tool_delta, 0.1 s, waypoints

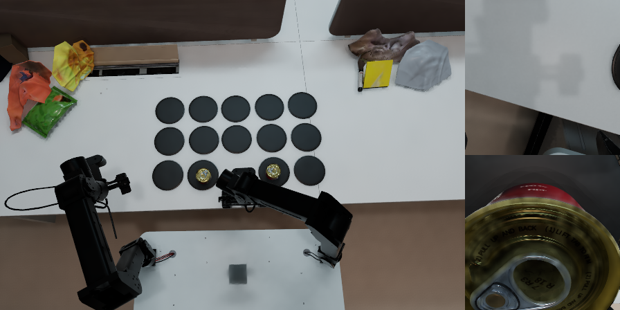R 25 1085 165, 0 100 -1, 100 0 3, 76. L -400 953 179, -7 98 19, 94 0 34, 88. Camera 1098, -1 95 30, 100 1 0

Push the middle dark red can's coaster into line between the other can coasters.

R536491501500501500499 L500500500500500501499
